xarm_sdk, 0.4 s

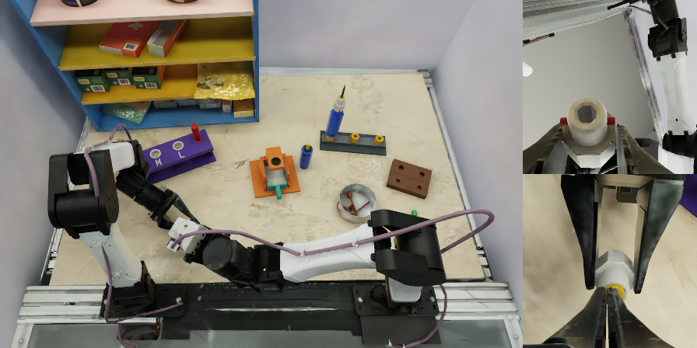R 125 172 148, 60 73 -33, 80 -51 32, 0. L 158 190 108, -37 -75 -54, 76 -58 28, 28. Camera -165 22 949, 49 0 -87, -1 -100 0
right.set_servo_cartesian([125.3, 172.2, 148.1, 135.3, -62.6, 98.9])
right.set_gripper_position(0)
left.set_servo_cartesian([158.4, 189.7, 108.1, 152.4, 52.5, 30.2])
left.set_gripper_position(276)

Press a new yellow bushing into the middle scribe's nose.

right.set_servo_cartesian([135.0, 177.1, 138.1, 134.5, -62.5, 99.2])
left.set_servo_cartesian([158.9, 190.5, 108.1, 152.5, 52.5, 30.6])
left.set_gripper_position(0)
